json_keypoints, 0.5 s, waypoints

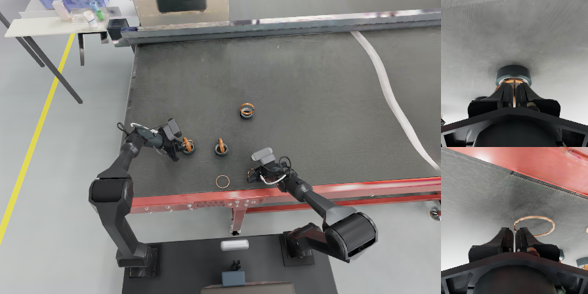R 278 -188 37, 54 18 -82, -32 95 0, 2. L 416 130 50, 22 -54 -81, 93 37 1, 2. Camera -96 -6 936, 48 -3 -87, -11 -99 -2
{"right": {"points": [212.6, -209.8, 135.5, 281.0, -198.6, 37.0, 274.1, -177.8, 36.9]}, "left": {"points": [389.3, 194.3, 147.5, 426.6, 133.9, 50.1, 405.8, 125.6, 49.9]}}

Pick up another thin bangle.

{"right": {"points": [212.0, -209.4, 135.8, 280.3, -198.1, 37.3, 274.1, -179.1, 37.2]}, "left": {"points": [391.3, 190.5, 150.2, 425.4, 133.5, 49.8, 406.8, 126.1, 49.7]}}
